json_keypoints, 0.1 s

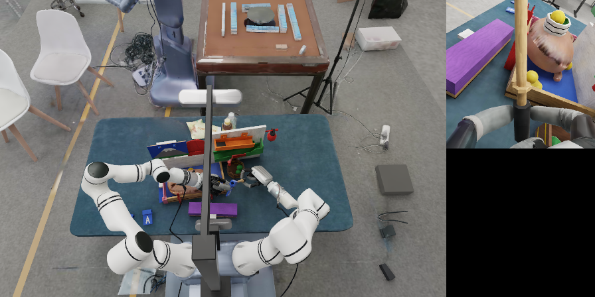R 382 -136 108, -8 88 -48, 89 28 36, 15, tips 3 99 117, -12 114 148, -15 79 83, -30 81 74, -49 81 77. L 278 -64 271, -25 -95 18, 43 -28 -86, 43, tips 6 88 128, 26 126 147, 27 71 84, 38 80 72, 51 86 60. Camera -151 -24 1290, 52 -2 -85, -4 -100 0
{"right": {"points": [392.3, -241.3, 164.6, 366.8, -141.1, 101.3, 397.7, -131.4, 113.7], "thumb": [2.8, 99.1, 117.3], "index": [-12.4, 114.5, 148.5], "middle": [-14.5, 78.8, 83.1], "ring": [-30.3, 81.0, 73.9], "little": [-49.2, 80.9, 76.7]}, "left": {"points": [307.3, 49.9, 249.0, 291.2, -73.0, 244.1, 264.3, -55.6, 298.0], "thumb": [5.8, 88.2, 127.7], "index": [26.5, 126.1, 146.7], "middle": [27.4, 71.3, 84.4], "ring": [37.9, 79.5, 71.9], "little": [51.2, 85.9, 59.6]}}

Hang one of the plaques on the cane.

{"right": {"points": [392.2, -241.3, 164.5, 373.2, -139.1, 103.8, 391.1, -133.5, 110.9], "index": [-12.4, 114.2, 148.4], "ring": [-30.3, 80.9, 74.1], "little": [-49.3, 80.9, 76.9]}, "left": {"points": [311.0, 47.0, 243.3, 285.2, -69.9, 256.6, 276.5, -64.3, 273.7], "thumb": [5.9, 87.9, 128.0], "index": [26.5, 126.0, 146.6], "middle": [27.3, 71.3, 84.2], "ring": [38.0, 79.5, 72.0]}}
